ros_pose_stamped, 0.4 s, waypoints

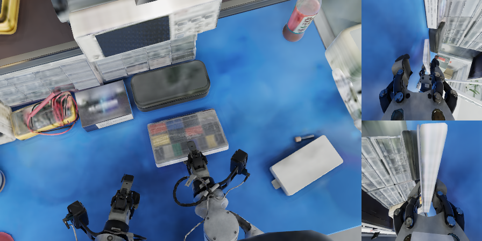R 396 -72 57, 94 1 -35, -35 0 -94, 20. L 332 107 85, 80 -34 -50, 46 -19 87, 51. Camera 204 7 973, 28 -7 -96, -26 -97 0
right_pose: {position: {x: 0.3959, y: -0.0716, z: 0.0568}, orientation: {x: -0.584, y: 0.579, z: -0.401, w: 0.403}}
right_gripper: {position: 0.0195}
left_pose: {position: {x: 0.3316, y: 0.1073, z: 0.0846}, orientation: {x: 0.720, y: 0.479, z: 0.275, w: 0.420}}
left_gripper: {position: 0.0505}

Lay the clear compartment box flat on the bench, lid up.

right_pose: {position: {x: 0.3979, y: -0.0715, z: 0.0500}, orientation: {x: -0.584, y: 0.577, z: -0.403, w: 0.405}}
right_gripper: {position: 0.0000}
left_pose: {position: {x: 0.3316, y: 0.1073, z: 0.0846}, orientation: {x: 0.721, y: 0.479, z: 0.275, w: 0.419}}
left_gripper: {position: 0.0504}
